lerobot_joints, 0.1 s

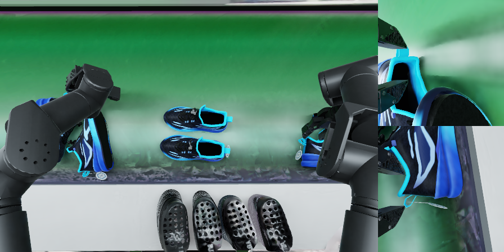R joints 91 -160 9 -31 35 -68 -36, 367 -471 72, -34 -3 -94, 12 99 -7, 52. L joints 94 162 33 -55 18 43 -59, 515 454 58, -7 66 -75, -100 -1 8, 53. Camera 306 -7 850, 13 0 -99, 0 -100 0
{"right_j1.pos": 91.3, "right_j2.pos": -160.4, "right_j3.pos": 8.6, "right_j4.pos": -31.3, "right_j5.pos": 35.4, "right_j6.pos": -67.7, "right_j7.pos": -36.2, "right_grip.pos": 48, "left_j1.pos": 93.6, "left_j2.pos": 161.5, "left_j3.pos": 33.0, "left_j4.pos": -55.5, "left_j5.pos": 18.1, "left_j6.pos": 42.6, "left_j7.pos": -59.0, "left_grip.pos": 49}

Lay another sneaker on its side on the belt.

{"right_j1.pos": 71.5, "right_j2.pos": -157.5, "right_j3.pos": 4.8, "right_j4.pos": -59.6, "right_j5.pos": 25.8, "right_j6.pos": -56.3, "right_j7.pos": -15.3, "right_grip.pos": 50, "left_j1.pos": 87.8, "left_j2.pos": 159.5, "left_j3.pos": 33.2, "left_j4.pos": -62.7, "left_j5.pos": 18.7, "left_j6.pos": 44.0, "left_j7.pos": -59.5, "left_grip.pos": 50}
